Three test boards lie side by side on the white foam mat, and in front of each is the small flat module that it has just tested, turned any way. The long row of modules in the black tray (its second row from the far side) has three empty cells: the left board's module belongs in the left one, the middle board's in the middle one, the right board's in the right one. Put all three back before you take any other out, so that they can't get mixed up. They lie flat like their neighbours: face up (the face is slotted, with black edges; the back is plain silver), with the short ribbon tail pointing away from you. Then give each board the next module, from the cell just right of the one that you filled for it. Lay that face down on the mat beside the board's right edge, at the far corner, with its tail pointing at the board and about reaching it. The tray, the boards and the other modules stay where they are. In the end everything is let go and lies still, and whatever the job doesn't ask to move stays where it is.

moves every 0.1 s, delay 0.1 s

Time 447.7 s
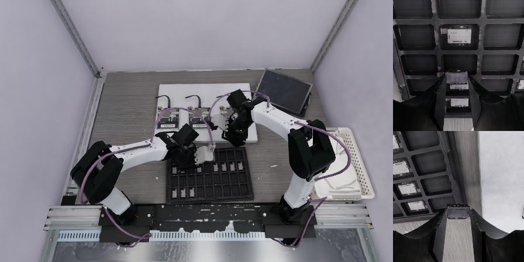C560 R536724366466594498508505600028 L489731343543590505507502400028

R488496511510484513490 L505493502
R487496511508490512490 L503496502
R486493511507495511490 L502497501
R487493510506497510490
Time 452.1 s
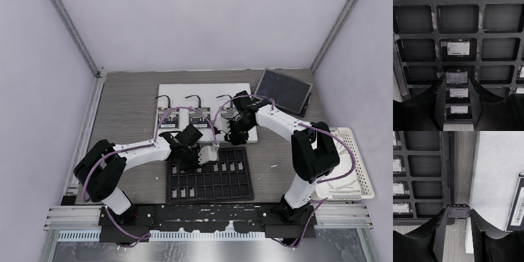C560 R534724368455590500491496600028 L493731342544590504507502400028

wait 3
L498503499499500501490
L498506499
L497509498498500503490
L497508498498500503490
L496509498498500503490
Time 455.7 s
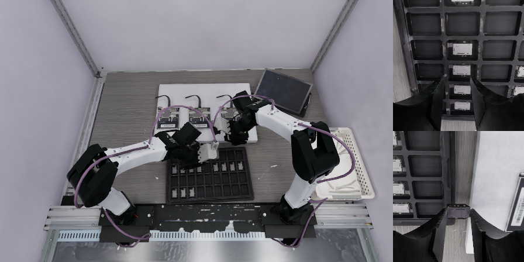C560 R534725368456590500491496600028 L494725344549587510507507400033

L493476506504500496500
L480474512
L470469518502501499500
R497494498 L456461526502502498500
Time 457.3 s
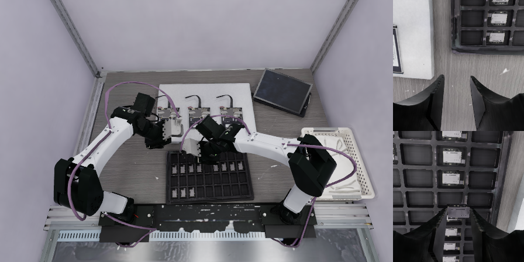C560 R503722344451587501488493599028 L465707358551585511508509401033

R504526497498503495490 L502493502
R503516497499501497490 L501495501
R502509497 L501496501
R502507497 L500497500
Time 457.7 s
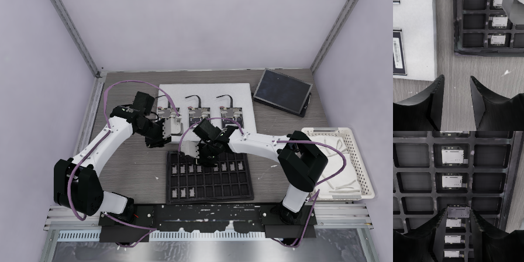C560 R504728344455589499491497600028 L465706359553584512507509401033

R502507497 L500497500
R502507497
R502507497
R503507497
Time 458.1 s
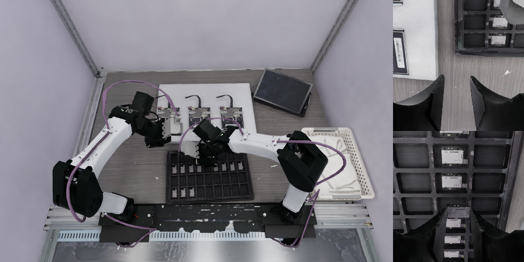C560 R504728344454589499491496600028 L465705359553584513507511401033

R502506497
R501503498
hold
hold
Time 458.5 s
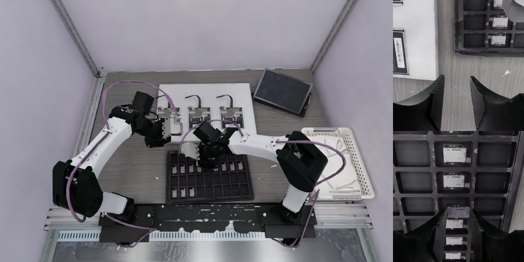C560 R504729344455589499491496600028 L465705359553584513507511401033

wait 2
R500503498500501499490
R500505497499502498490
R500507496499502498490
R501507497498502498490
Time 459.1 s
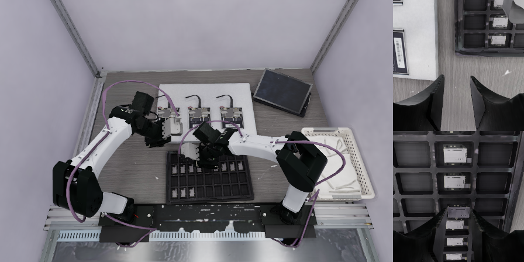C560 R504730343456590500492496600028 L465705359553584513507511401033

R501506499
R501504500
R501502500
hold
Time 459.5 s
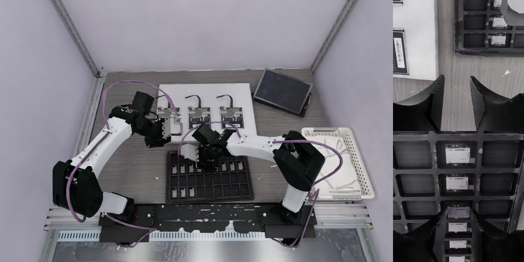C560 R504732342457590499493498600028 L465705359553584513507511401033

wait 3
R501503500499500499490
R501506500499500498490
R502509499498500497490
R502507499
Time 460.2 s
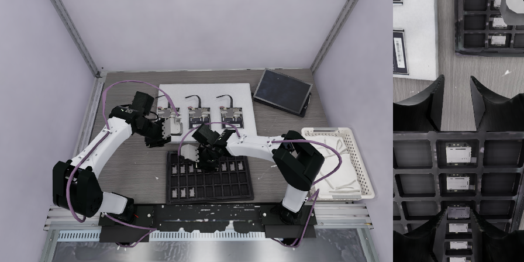C560 R505733342458591498493498600028 L465705359553584513507511401033

R501505500
R501504500499500498490
R501503500
R501503500
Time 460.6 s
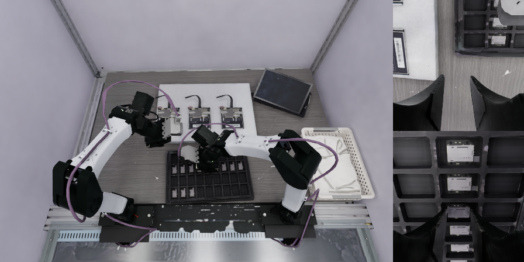C560 R505735342460592497493500600028 L465705359553584513507511401033

hold
hold
hold
hold
R500499500500500500514
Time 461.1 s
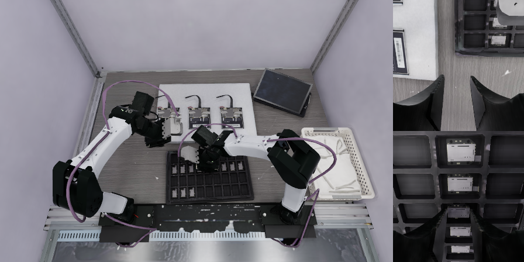C560 R506736342461592497493500600028 L465705359553584513507511401033

R499499500500500500505
R500499501
R500499499
hold
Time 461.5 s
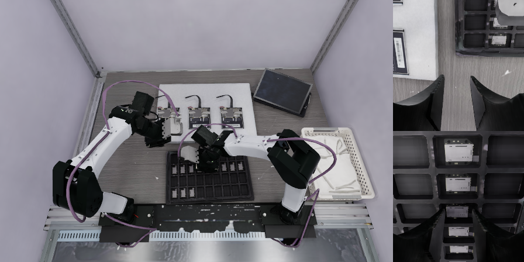C560 R506736342461592497493500600033 L465705359553584513507511401033

hold
hold
R496486502502500504500
R493474504505500507500
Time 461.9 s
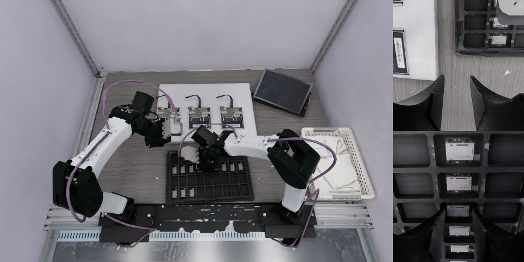C560 R506736342461592497493500600032 L465705359553584513507511401033

R491465506506500510500
R490457507508500512500
R490456507508500512500
R491459506508500511500
R496467507505500508500
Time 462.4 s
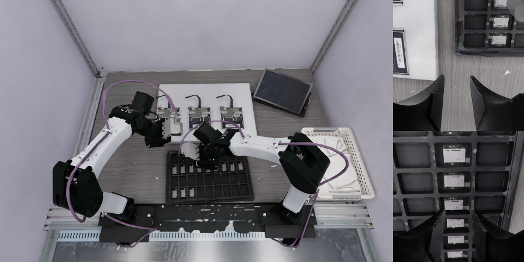C560 R504727343454589502493494600032 L465705359553584513507511401033

R501471509503501506500
R510469518502502506500
R517464527501504507500
R528457540500507509500
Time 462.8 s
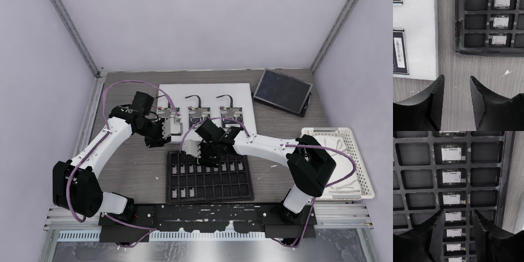C560 R506723345452588504496493600032 L465705359553584513507511401033

R534453546500507510500
R540454548499507511500 L508502499499500500500
R543457547499507511500 L515503498499501501500
R544460545499507512500 L533506496498501502500
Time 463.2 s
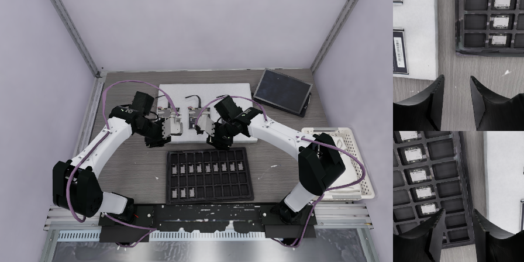C560 R518713361448585510511496599032 L466705359553584513508510401033

R543461545499506512500 L548507494497501502500
R542463545500506513500 L566508493497499503500
R541467545500506513500 L575508494498497503500
R536474537499505512500 L581509495499495503500
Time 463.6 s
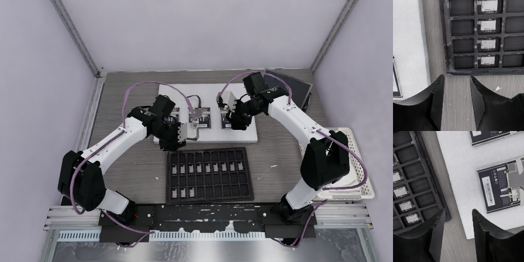C560 R533701379442579518526497597032 L481709355550586506501506400033

R530477531500504511500 L582510495499494503500
R520481522501501509500 L581509497500493502500
R511483515501500508500 L581509497500492501500
R503488507501498506500 L581508495501493500500
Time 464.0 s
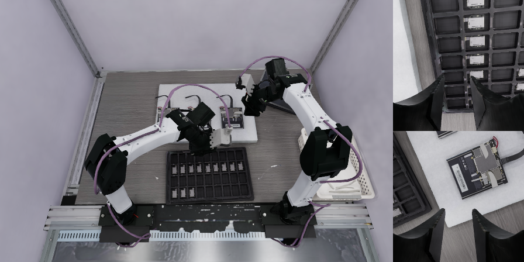C560 R545696390438575523535500594032 L507713351546589503500503400033

R499491503501497505500 L582509494501493500500
R497493500502497504500 L578510493500494500500
R498493501502497503500 L573512492500494501500
R498493502502497503500 L553518492499495503500
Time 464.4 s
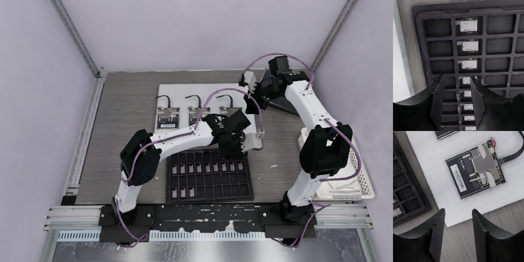C560 R546695391436574523535502593032 L535717349546589505502504400033

R498493502502497503500 L536524492498495506500
R498494502502498503500 L514528493497496508500
R499497501 L502528496497497509500
L495522497497498508500
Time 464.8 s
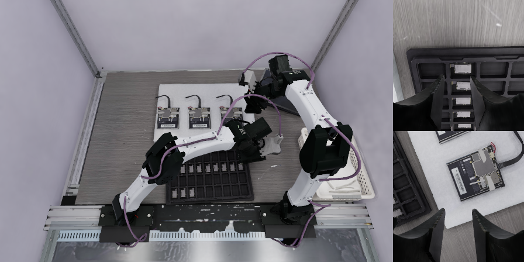C560 R545694391434572522533501594032 L548724347543590504505502400033

L495515497498499506500
L497507498499499503500
L498502499
L499501499
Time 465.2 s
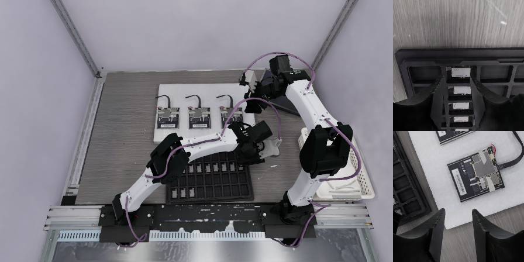C560 R545693391433571522533502595032 L547729347539592503507500400033

L499501499
L499501499
hold
L499501499
hold
L499501499
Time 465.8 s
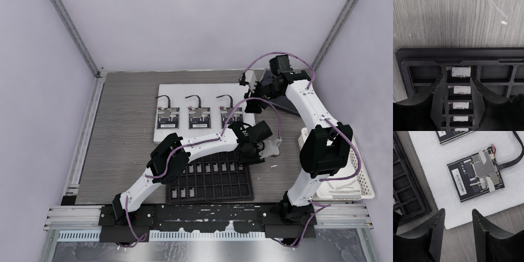C560 R545693391433571522533502595032 L547729347538592503507500400033

L499501498
hold
hold
hold
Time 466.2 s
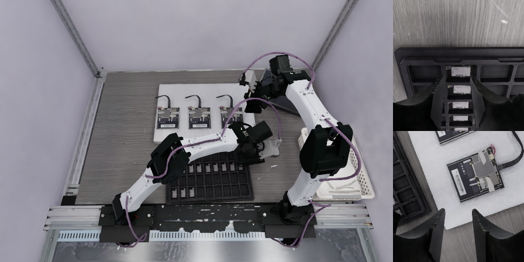C560 R545693391433571522533501595032 L547729347538593503507500400033

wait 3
L499503499500501501500
L499505497
L498508495500502502500
L498508495
L498509496
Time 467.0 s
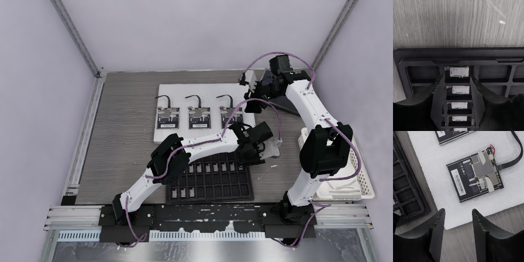C560 R545693391433571522533501595032 L547729346538593503507501400033

L497510498
L496510499
L496510499
L496509499
L496509499
L497509499
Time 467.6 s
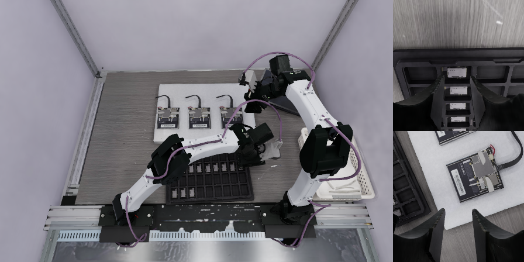C560 R545693391433571522533501595032 L547730345537593503506500400033

L498507500
L500504501
L501501501
hold
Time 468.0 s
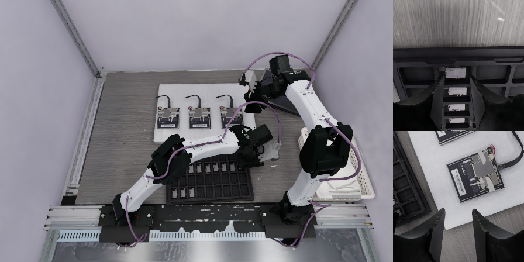C560 R545693391433571522533501595032 L546732345536593502506500400033

L501499501
L501498501
hold
hold
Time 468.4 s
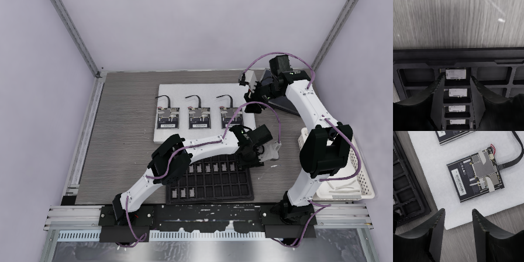C560 R545693391433571522533501595032 L546732345536593502506500400033

hold
L499503500499500501500
L499506500
L499507500498500502500
L498509499498500502500
L498510499498500503500
L499506500
